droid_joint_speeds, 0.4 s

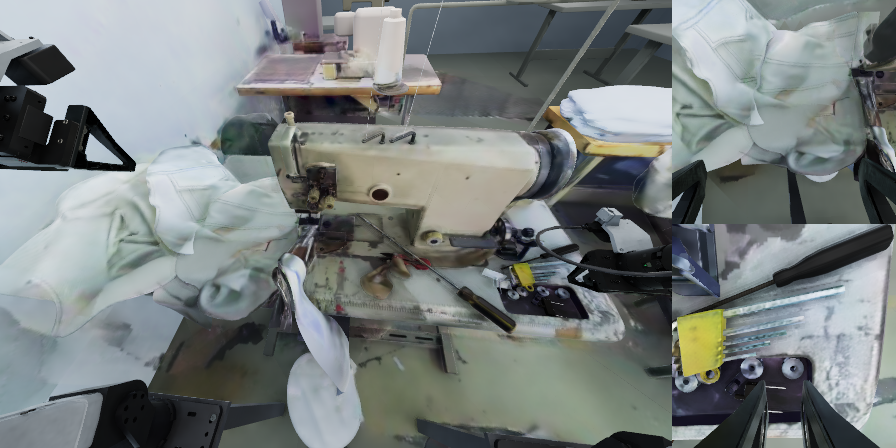R joints -29 89 52 -38 -8 -27, 284 -439 59, 30 -1 -95, -1 -100 1, 25. L joints 13 76 99 -84 7 12, 271 354 322, 50 -1 -87, 0 -100 1, 98. Camera 61 5 476, 62 9 -78, 9 -100 -5

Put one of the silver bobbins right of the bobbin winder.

[-0.03, 0.05, -0.07, 0.13, -0.01, -0.03, 0.75, 0.00, 0.00, 0.00, 0.00, 0.00, 0.00, 0.00]
